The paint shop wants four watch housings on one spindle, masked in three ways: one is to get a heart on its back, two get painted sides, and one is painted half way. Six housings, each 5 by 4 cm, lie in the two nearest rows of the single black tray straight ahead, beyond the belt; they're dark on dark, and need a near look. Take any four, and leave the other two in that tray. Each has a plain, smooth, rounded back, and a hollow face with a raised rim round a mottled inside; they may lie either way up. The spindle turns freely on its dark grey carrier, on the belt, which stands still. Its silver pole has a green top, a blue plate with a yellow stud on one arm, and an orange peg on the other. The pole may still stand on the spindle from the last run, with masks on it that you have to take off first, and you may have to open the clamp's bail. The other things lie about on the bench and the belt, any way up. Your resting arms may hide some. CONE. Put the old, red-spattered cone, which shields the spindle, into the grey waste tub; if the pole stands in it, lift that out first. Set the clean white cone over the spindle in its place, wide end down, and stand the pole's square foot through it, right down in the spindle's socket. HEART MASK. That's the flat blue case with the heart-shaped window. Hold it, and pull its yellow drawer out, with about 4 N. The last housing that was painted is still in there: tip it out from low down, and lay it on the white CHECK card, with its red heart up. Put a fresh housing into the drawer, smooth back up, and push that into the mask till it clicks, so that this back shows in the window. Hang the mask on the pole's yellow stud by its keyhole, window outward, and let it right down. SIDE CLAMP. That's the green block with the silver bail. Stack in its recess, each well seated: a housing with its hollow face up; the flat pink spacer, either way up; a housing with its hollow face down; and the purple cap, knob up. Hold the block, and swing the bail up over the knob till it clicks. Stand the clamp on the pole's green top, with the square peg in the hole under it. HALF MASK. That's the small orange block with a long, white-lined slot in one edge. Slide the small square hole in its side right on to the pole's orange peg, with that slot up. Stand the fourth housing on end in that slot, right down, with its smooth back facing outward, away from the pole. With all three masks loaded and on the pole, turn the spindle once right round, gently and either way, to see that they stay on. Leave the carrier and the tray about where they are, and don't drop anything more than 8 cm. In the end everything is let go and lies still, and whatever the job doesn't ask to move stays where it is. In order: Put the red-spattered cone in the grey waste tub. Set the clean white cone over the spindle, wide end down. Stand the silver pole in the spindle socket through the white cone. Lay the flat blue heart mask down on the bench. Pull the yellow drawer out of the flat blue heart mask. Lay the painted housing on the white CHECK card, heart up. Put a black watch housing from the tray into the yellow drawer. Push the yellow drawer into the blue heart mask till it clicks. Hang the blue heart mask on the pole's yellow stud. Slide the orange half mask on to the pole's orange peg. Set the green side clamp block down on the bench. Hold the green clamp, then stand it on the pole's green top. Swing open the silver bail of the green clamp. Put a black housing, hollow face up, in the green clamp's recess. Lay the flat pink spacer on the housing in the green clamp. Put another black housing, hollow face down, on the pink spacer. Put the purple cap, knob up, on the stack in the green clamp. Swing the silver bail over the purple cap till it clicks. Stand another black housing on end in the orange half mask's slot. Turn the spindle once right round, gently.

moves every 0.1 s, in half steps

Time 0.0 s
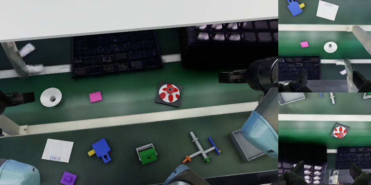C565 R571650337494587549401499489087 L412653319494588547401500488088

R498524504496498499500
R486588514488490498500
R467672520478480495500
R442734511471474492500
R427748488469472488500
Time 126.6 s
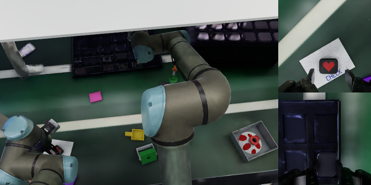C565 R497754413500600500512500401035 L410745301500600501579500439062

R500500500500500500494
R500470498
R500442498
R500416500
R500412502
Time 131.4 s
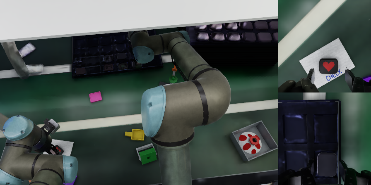C565 R497754413500600501512501401052 L410745301500600501579500439062

hold
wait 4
R500502500498498500480
R500502500500498500480
R500500500500500500480
R500500498500500500493
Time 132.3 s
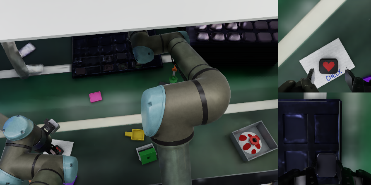C565 R497754414500600501512501401039 L410745301500600501579500439062

R500498498498500500493
R500498498500500500493
hold
R500470500
R500438500
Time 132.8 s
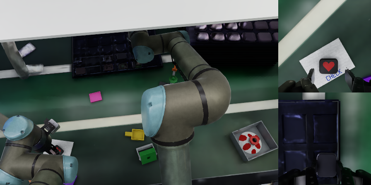C565 R497752413500600500512500401039 L410745301500600501579500439063

R500414502
R500412502
R500444502
R500472502
hold
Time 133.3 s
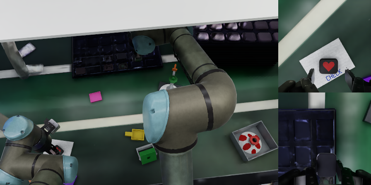C565 R497739413500600500512500401039 L410745301500600501579500439063

hold
R497498494
R493496473
R487498442500504500490
R482498409500506500490
R479500380500508500490
R483502355500508500490
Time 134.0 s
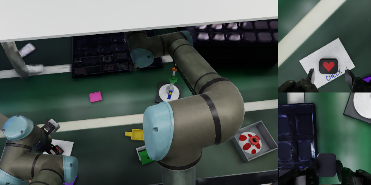C565 R494739396500600500508500400039 L410745301500600501579500439063

R485506335500510500490
R491512319500512500490
R498518310500512500490
R507522307500512500490
R515526310500510500490
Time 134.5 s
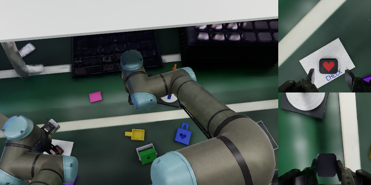C565 R494742354500600500499500400039 L410745301500600501579500439063

R519528321500510500490
R521528339500510500490
R522526366500508500490
R518522395
R512516435500502500490
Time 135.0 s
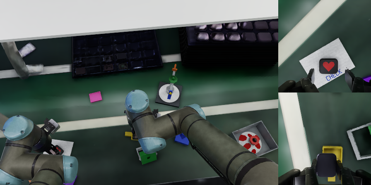C565 R498748323500600500493500400039 L410745301500600501579500439063

R506506471
R501502492
hold
R501502496
hold
R500502498
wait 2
R500506500502500502490
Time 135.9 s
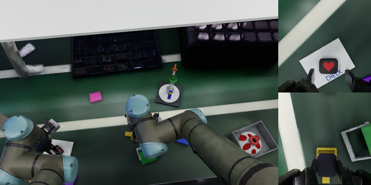C565 R498748321500600501492501400039 L410745301500600501579500439063

R500512500506500503490
R500514500507500505490
R500514500505500505490
R500512500505500505490
R500510500503500504490
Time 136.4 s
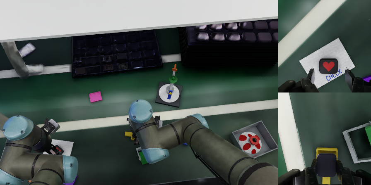C565 R498751321496600505493505400039 L410745301500600501579500439063

R500508500505500505490
R500508502
R502508502503500504490
R502508502
R502506500504500502490
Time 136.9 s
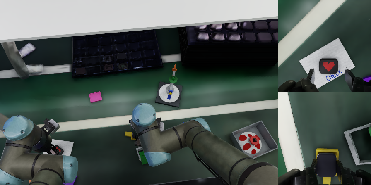C565 R499753321493599508493507401039 L410745301500600501579500439063

R500504500
R500504498
R500502498
R502502496
R504502497
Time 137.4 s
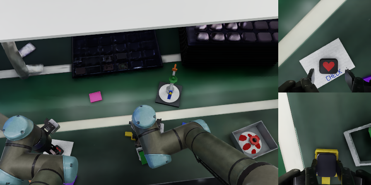C565 R499753320493599508493508401039 L410745301500600501579500439063

R502502498496500498490
R500502502493500495490
R499504504489500491490
R500504502489500491490
R500504502491502491490
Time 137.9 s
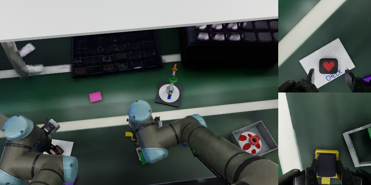C565 R499754320499600502493502400039 L410745301500600501579500439063

R498502502495502495490
hold
hold
hold
hold
R500498502500500500514
